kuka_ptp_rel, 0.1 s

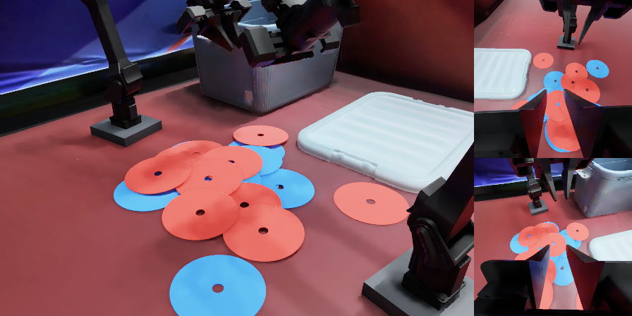R joints 3 75 72 -38 4 4, 50 -53 292, 15 74 -66, 98 -20 -1, 26. L joints 8 74 75 -47 11 10, 88 86 293, 5 -70 -71, -100 -8 1, 27. Camera -516 -527 499, 62 62 -49, 71 -71 0

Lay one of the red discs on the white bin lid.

R: PTP_REL {A1 1.26, A2 4.45, A3 0.22, A4 3.12, A5 2.91, A6 1.69}
L: PTP_REL {A1 3.99, A2 4.50, A3 2.09, A4 -3.34, A5 3.33, A6 7.02}
L: GRIP(25.5)
